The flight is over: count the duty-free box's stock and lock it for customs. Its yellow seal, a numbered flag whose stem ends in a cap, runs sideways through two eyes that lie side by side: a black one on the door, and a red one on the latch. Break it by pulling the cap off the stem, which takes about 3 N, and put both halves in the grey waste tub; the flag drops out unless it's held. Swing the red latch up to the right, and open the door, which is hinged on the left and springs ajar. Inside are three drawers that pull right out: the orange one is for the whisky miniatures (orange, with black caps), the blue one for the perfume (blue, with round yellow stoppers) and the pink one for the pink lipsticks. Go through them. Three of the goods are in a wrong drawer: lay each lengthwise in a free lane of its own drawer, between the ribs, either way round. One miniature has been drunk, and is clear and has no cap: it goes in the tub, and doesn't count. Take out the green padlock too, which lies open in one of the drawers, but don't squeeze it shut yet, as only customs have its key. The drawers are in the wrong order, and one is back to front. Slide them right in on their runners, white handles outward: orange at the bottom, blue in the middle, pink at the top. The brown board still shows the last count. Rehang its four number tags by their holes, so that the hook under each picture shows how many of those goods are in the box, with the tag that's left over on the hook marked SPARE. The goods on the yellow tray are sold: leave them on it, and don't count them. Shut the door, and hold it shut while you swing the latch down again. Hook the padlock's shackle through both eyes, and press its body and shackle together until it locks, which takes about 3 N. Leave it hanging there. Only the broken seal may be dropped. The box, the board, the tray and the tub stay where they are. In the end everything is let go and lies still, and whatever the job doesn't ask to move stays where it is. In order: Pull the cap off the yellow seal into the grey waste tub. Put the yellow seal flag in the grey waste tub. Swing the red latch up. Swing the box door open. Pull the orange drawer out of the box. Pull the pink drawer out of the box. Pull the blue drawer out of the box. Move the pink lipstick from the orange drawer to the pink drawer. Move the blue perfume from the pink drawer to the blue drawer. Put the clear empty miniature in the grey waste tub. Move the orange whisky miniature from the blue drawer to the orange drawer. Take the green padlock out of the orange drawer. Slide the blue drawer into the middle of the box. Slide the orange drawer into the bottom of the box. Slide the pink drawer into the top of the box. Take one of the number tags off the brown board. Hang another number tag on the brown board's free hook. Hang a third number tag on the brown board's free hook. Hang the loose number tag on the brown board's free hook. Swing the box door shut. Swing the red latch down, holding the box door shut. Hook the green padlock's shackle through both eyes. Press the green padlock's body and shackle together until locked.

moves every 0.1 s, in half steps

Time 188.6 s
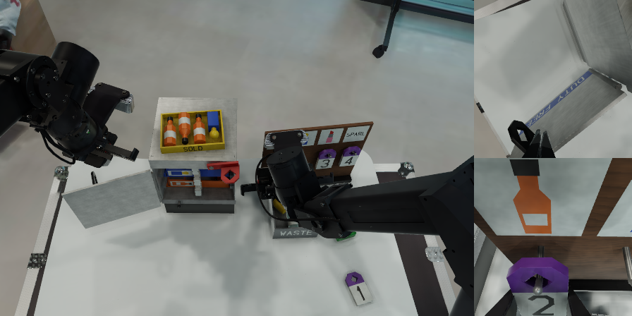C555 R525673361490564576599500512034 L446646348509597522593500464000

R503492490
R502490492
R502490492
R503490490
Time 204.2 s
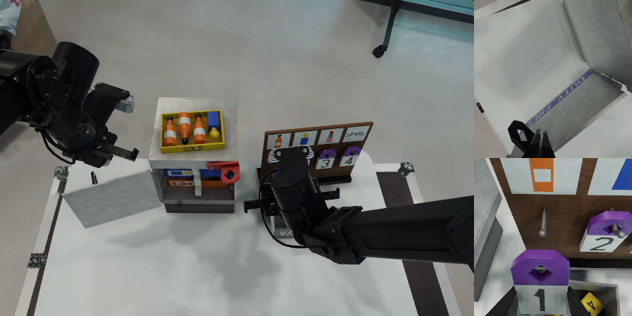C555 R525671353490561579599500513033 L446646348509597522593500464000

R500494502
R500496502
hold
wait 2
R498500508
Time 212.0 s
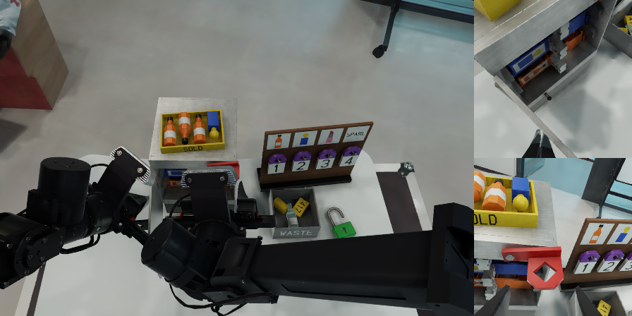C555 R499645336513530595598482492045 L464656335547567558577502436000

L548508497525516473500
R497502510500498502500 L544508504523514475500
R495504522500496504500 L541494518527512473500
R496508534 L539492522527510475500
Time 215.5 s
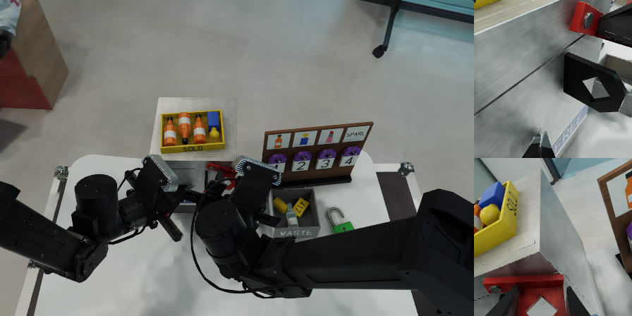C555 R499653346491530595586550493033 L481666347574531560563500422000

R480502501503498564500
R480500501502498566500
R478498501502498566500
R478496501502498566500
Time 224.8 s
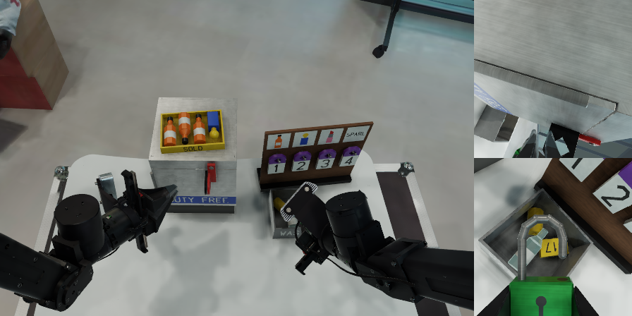C555 R536674335477569568563458565042 L474660343564526572500406534006

R399446485554448471490
R399444487554454469490
R398444488554456469490
R402442499554464467490
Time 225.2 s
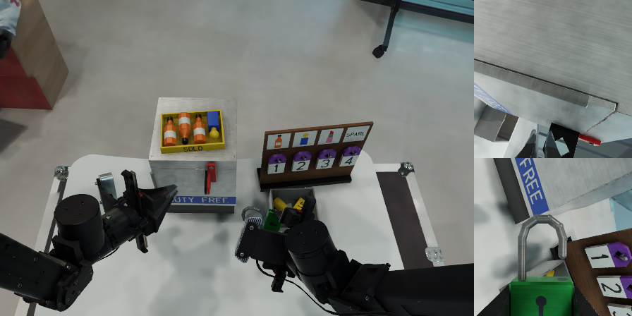C555 R516667330464553577529428563042 L474660343564526572500406534006

R399438507556472467490
R409440515554482471490
R419446520547488475490
R441460517535492482490
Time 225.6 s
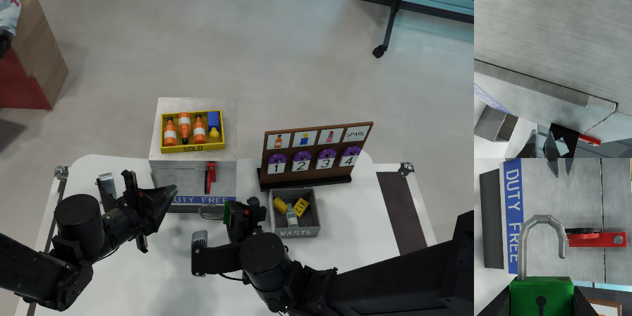C555 R500660331461538584506410544042 L474660343564526572500406534006

R455472510525494489490
R480482507512498495490
R492484506508500500490
R500486506
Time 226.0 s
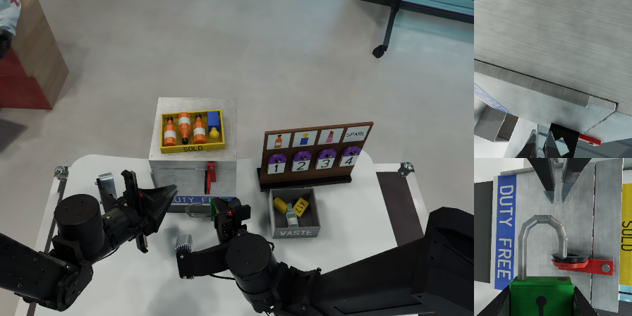C555 R494658332459533585498407536042 L474660343564526572500406534006

R500486506
R502488506
R502490506
R502490504
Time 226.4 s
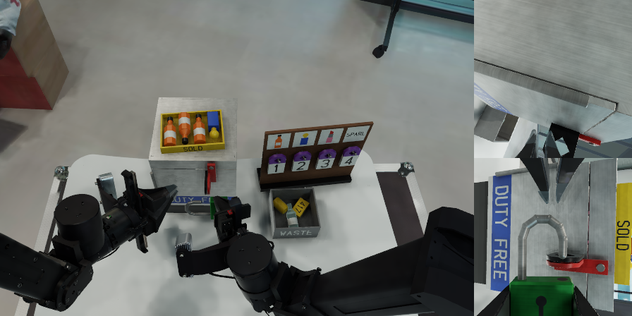C555 R494657332459532586499406535042 L474660343564526572500406534006

R500494502
hold
hold
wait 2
R497500510500498502490 L504502502
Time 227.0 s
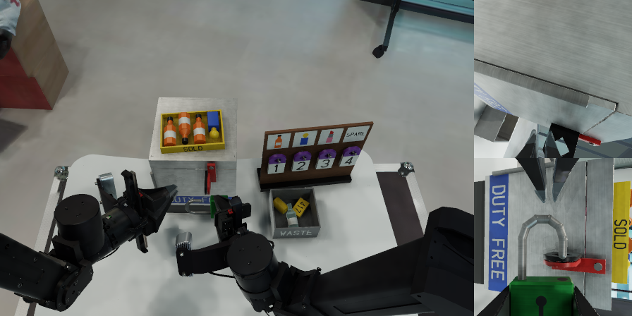C555 R494657333460531586500406534042 L475660343564526572500406534006

R495500518500494504490 L508502506
R495504522500494504490 L512502509
R497508520 L512502509
R497510516 L512504507
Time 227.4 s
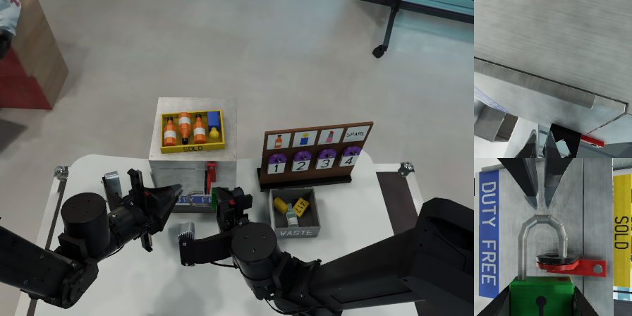C555 R495657337459530586502406534042 L477660343565526571501406534006

R497510516 L512502507
R495508516 L506500506
R495508516 L500500506
R497508516500498498490 L498500504
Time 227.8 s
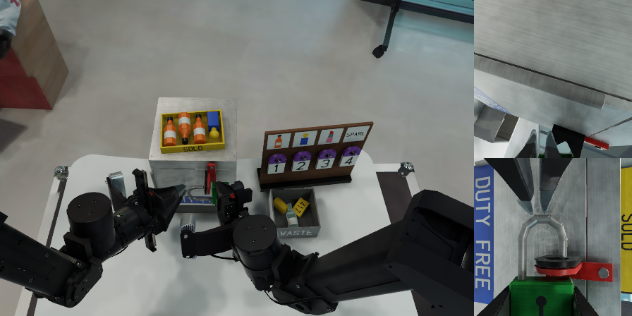C555 R495659341459530586502406534042 L478661343565527571501406535006

R501510514 L498498504
R500508508 L498498504
R498506502 L498498504
R494502498
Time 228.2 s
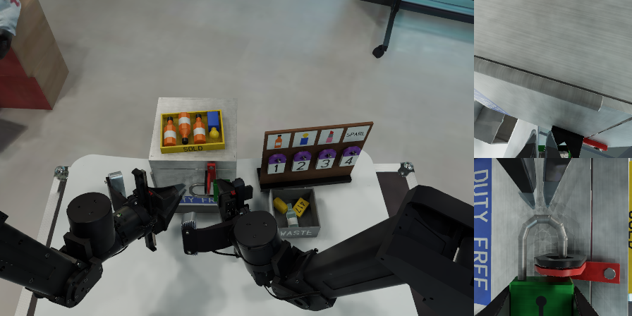C555 R495660343459530586501406533042 L478661344565526572500406534006

R496502498
R496502498
R496504498
R498504498
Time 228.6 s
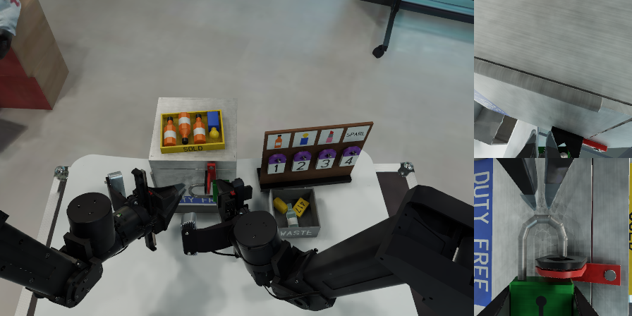C555 R495660342458530586501406534042 L478661344564526572500406534006

R498502500
hold
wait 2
L506500502
L510500503
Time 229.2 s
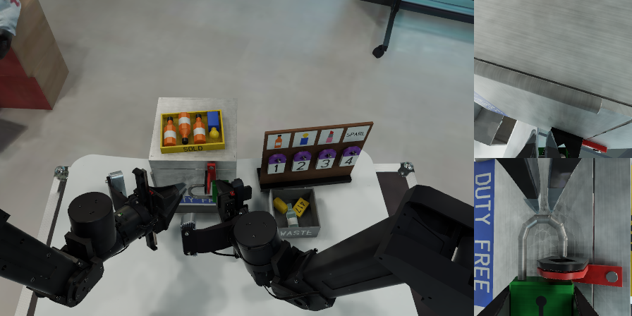C555 R495660342458530586501406534042 L479661344564526572500406534006

L514500501
L516502501
L516502499
L516502499
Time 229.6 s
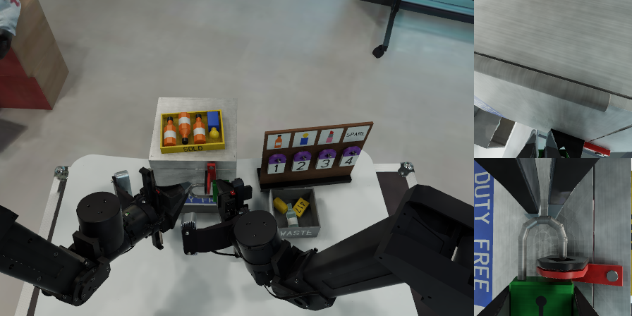C555 R495660343458530586501406534042 L481661345563526573500406534006

L522500497
L522500495
L524500493
R496500498 L528498492500506498500
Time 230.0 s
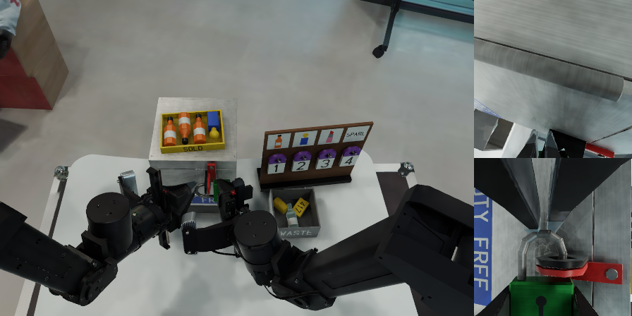C555 R495660343459530586501406533042 L484661345562526574500406534006

R496500498 L523498491498508498500
R496500498 L515498491498508498500
L508500492500506498500
L508500492500506500500
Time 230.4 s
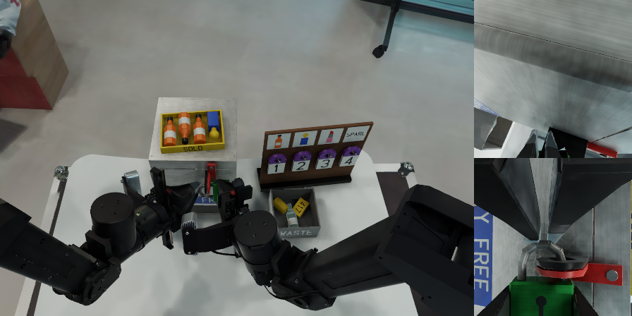C555 R495660343458530586501406534042 L485661345563526573499406534006

L497498490500510498500
L485498487500512498500
L461498478500510500500
R506498502 L441494475
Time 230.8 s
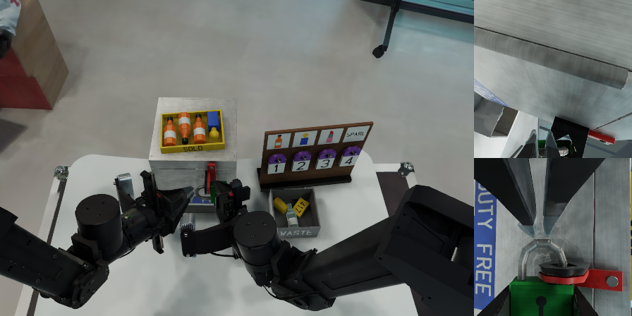C555 R494660342456531585500406534042 L482661342567526570500406535006

R508500504 L430490470500502502500
R506500504 L428488462
R506500502 L439492471500498502500
R504500502 L453496481500496502500
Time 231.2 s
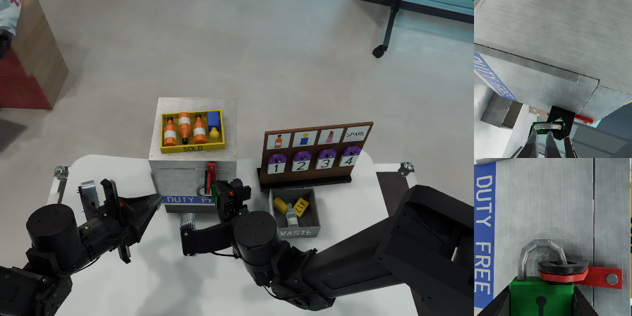C555 R494660342457530585500406534042 L467658337566525571500406534006

L476498493
L492502496
L498506496
L498504498
L498504498
L498504498
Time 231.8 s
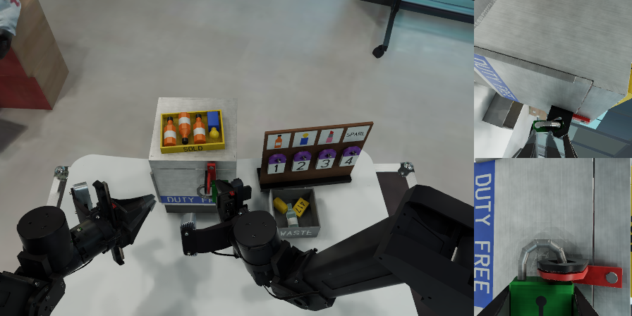C555 R495660342458530585500406534042 L466657336565526571500406534006

hold
hold
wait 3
R502496500499508516490
R502492502498514532490
